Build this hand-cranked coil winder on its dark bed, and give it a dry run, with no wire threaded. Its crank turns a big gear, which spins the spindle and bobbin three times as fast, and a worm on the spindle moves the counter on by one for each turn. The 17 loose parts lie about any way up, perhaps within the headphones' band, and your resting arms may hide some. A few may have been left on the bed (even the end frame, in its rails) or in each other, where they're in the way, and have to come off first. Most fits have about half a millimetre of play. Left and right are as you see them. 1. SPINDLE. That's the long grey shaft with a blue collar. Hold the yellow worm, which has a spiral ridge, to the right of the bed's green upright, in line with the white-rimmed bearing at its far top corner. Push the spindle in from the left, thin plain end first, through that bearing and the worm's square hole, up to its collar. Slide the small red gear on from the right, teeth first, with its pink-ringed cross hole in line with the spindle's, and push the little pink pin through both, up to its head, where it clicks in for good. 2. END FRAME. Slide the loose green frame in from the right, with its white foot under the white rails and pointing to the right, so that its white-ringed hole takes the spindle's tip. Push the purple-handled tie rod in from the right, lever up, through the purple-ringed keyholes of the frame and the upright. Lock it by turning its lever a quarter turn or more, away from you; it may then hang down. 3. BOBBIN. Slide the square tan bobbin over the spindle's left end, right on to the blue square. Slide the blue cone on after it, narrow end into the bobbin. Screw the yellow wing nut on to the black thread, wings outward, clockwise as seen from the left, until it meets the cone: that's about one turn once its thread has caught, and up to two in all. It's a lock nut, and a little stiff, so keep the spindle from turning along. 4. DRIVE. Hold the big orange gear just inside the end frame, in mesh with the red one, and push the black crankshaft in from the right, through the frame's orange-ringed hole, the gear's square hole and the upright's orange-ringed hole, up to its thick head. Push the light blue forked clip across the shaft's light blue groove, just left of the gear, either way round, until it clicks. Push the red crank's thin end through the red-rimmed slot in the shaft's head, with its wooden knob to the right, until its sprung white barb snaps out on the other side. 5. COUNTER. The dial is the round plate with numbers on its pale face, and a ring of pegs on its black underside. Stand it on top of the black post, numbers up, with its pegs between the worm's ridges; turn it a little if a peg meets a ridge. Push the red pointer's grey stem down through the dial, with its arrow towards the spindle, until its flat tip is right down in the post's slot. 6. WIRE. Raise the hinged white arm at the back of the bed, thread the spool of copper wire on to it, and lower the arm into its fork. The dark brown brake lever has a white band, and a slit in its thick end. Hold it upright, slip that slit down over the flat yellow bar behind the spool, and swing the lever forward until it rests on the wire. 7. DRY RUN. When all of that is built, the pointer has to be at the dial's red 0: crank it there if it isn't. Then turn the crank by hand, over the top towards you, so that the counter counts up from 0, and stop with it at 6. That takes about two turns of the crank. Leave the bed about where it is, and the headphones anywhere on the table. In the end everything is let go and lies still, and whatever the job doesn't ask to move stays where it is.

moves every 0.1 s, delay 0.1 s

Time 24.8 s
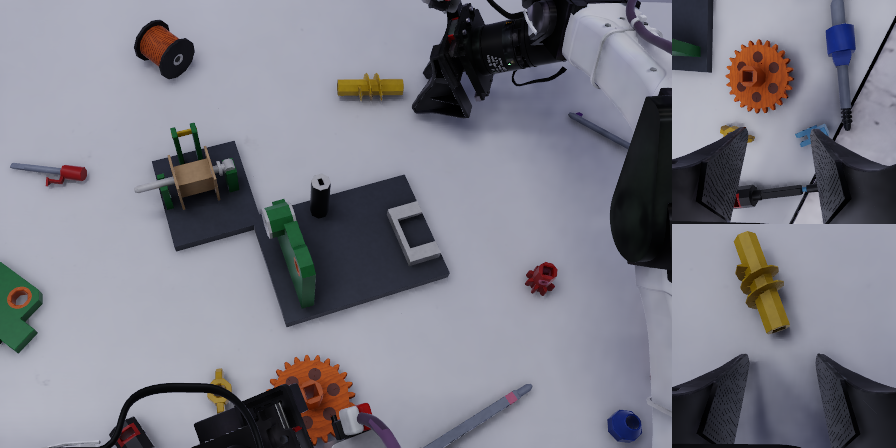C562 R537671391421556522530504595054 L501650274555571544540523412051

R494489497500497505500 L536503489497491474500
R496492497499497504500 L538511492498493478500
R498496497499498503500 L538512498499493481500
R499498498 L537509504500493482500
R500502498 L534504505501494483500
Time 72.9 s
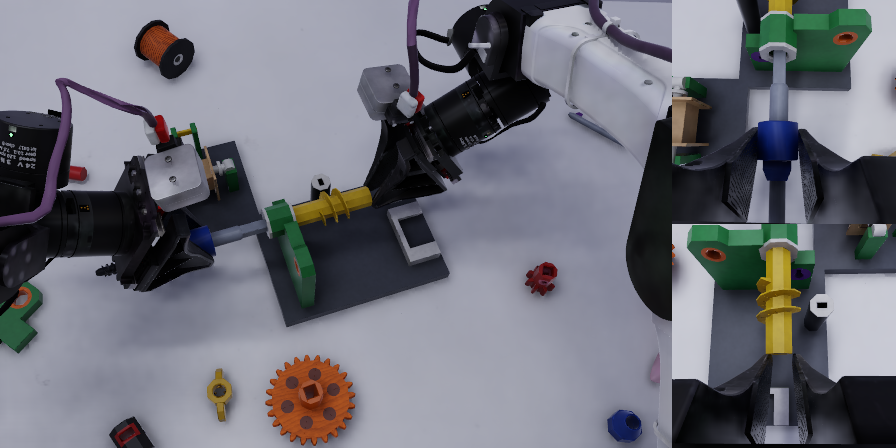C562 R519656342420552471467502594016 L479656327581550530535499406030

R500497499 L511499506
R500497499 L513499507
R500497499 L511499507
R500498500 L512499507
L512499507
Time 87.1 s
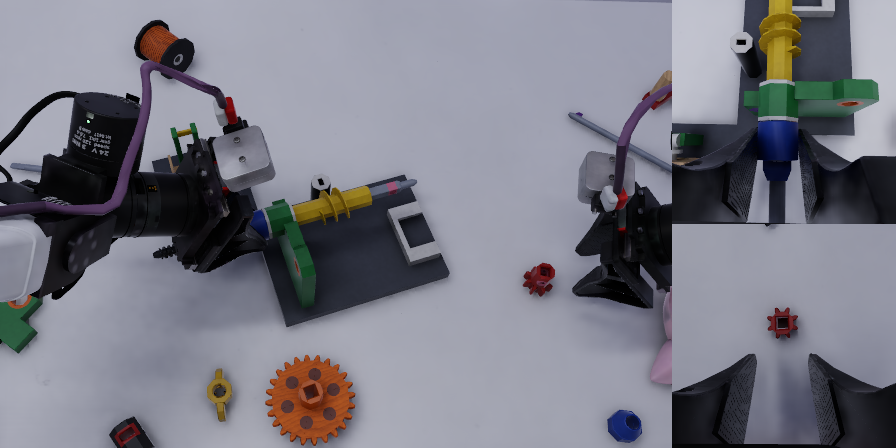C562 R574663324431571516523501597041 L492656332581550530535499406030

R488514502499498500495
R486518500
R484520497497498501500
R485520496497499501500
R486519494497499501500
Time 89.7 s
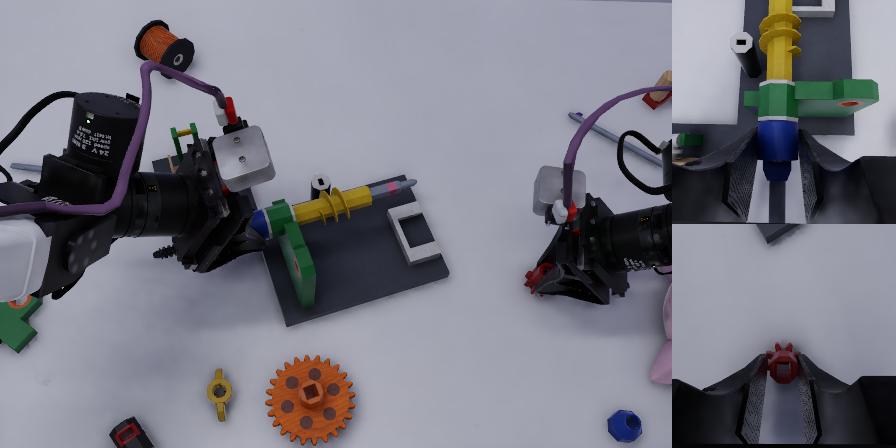C562 R566671326431571514520501598021 L492656332581550530535499406030

R501500499499500499481
R501500499499500499481
R502500499499500499481
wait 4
R501486500
R501473500
R500469502493506501490
R498468507490511502490
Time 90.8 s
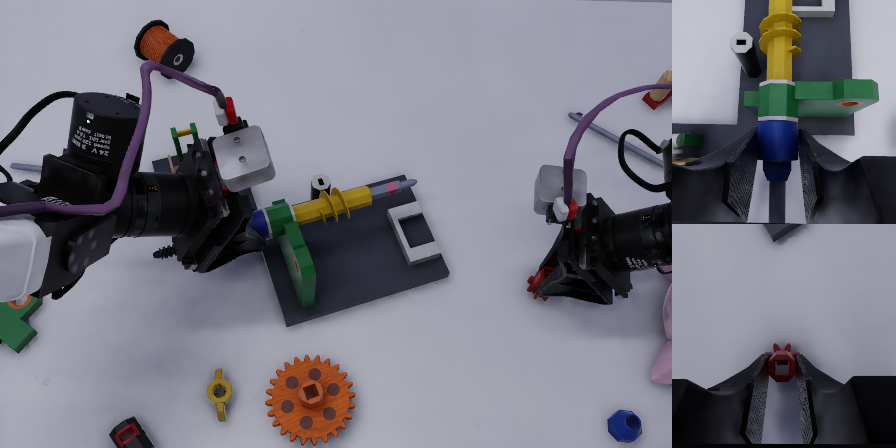C562 R567669325431572511520504598020 L492656332582550530535499406030

R495475507485515503490
R493483505481517503490
R492488503478518503490
R491492504476519503490
R492494504476520503490
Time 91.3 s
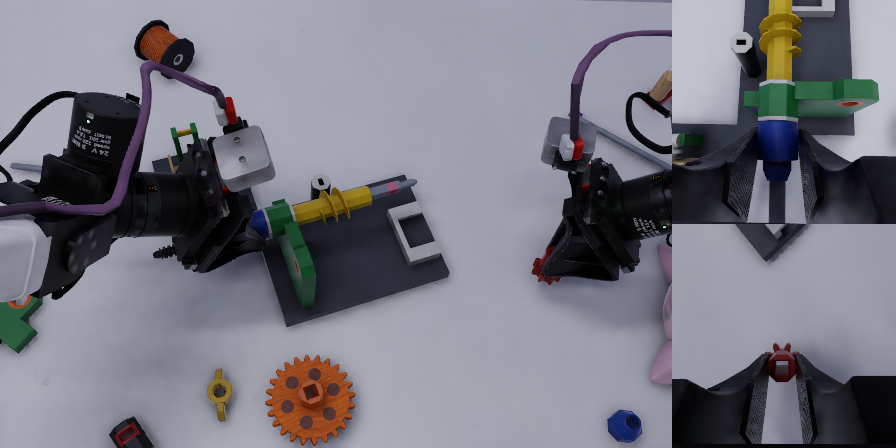C562 R566662327431572509536522591020 L492656332582550530535499406030

R491493505476520503490
R491492505477520503490
R490492506477520502490
R489492507477520502490
R489491507477520501490
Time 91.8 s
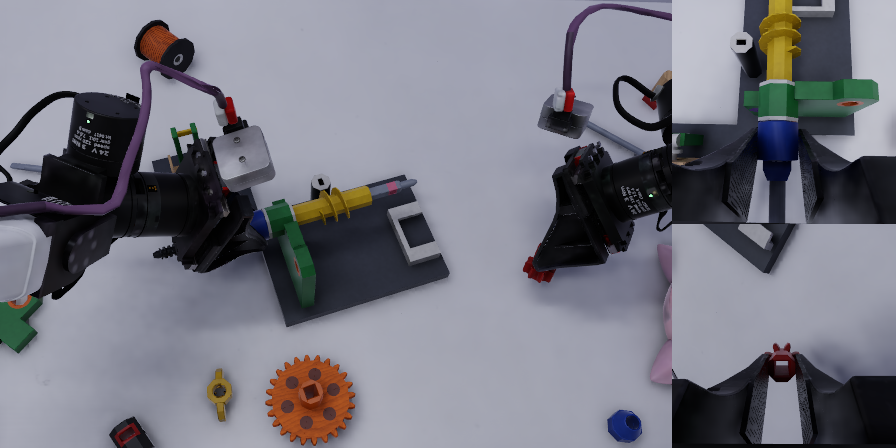C562 R563661328431573504553547570020 L492656332582550530535499406030

R489492508477520501490
R489491508477520500490
R488492508477520500490
R488492508477520500490
R488492509477520500490
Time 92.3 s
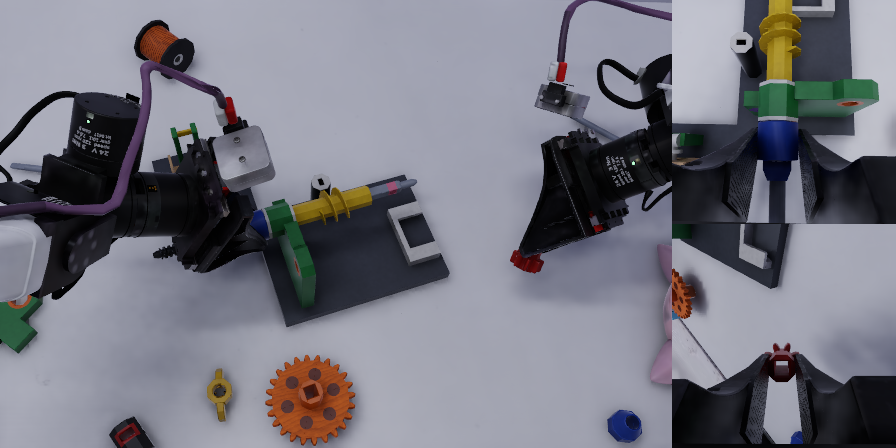C562 R560659330432573498566563541020 L492656332582550530535499406030

R488492509477520499490
R488492510477520499490
R487492510477520498490
R487492511477520498490
R487493511477520498490
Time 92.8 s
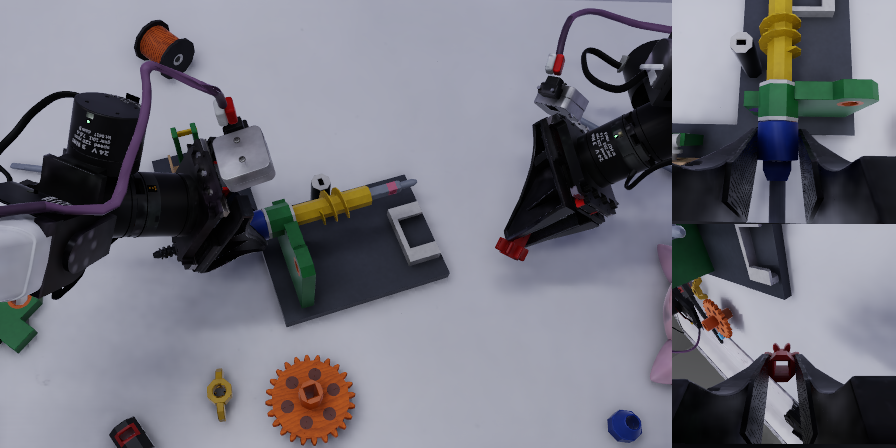C562 R556658333432573493573568506020 L492656332582550530535499406030

R487493511477520497490
R487494511477520497490
R486494512477520497490
R486494512477520497490
R487495512478519496490
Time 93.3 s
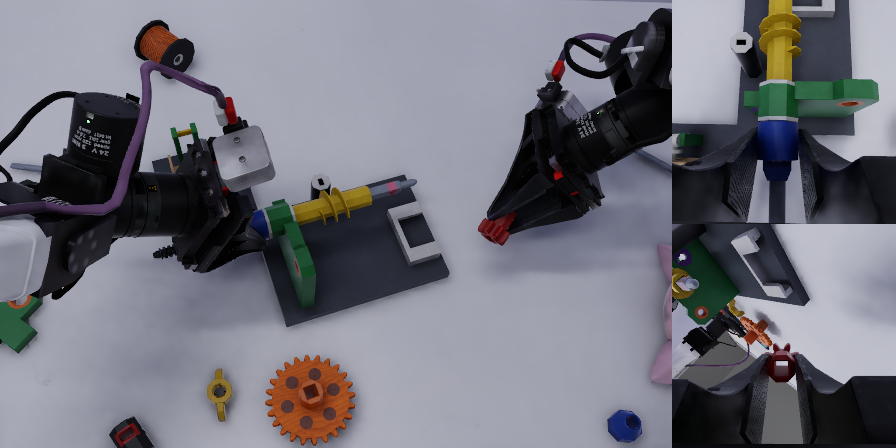C562 R552657337432573488572563471020 L492656332582550530535499406030

R487495512478518496490
R488496511480517496490
R489497511481517496490
R489497509482516496490
R490497511482516496490
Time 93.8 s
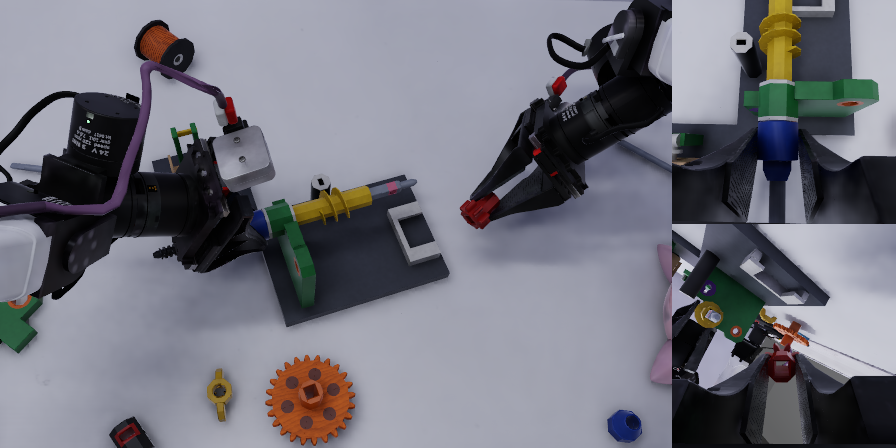C562 R549656340433573484566548443020 L492656332582550530535499406030

R490498511483515496490
R490499511483515495490
R490500510482515495490
R489499510482515495490
R489500511483515495490
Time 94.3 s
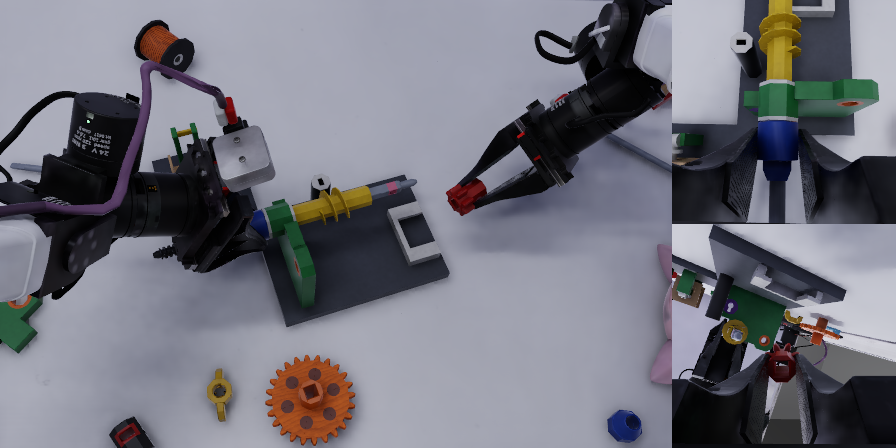C562 R546657344434572480557531424020 L492656332582550530535499406030

R490500510483515495490
R493499508487511496490
R494500507488510496490
R494500507488510496490
R493500506489510496490
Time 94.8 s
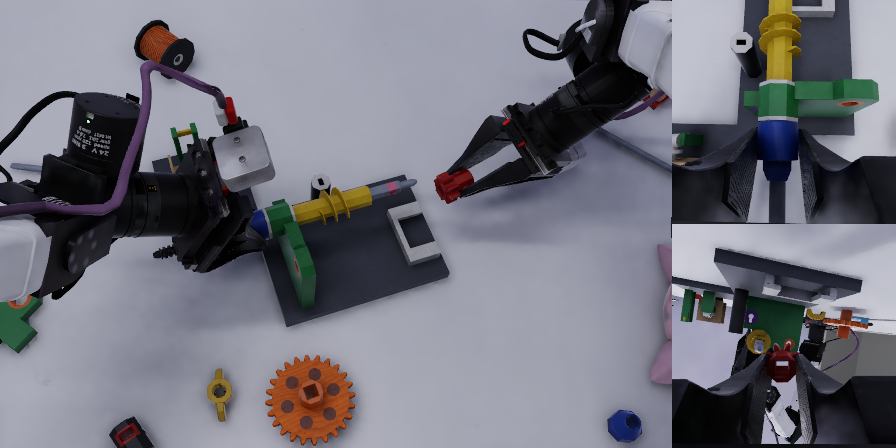C562 R543658347435572477547515413020 L492656332582550530535499406030

R493501507488510496490
R492501507487510496490
R493501507489509496490
R495501504492507497490
R497499502495504498490
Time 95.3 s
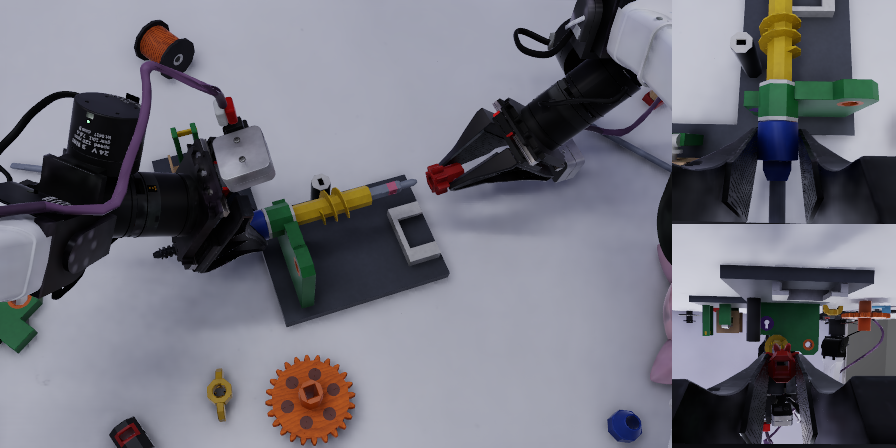C562 R542659349435572475538501407020 L492656332582550530535499406030

R498498502497503499490
R498498501
R498498502
R498498501
R499499501
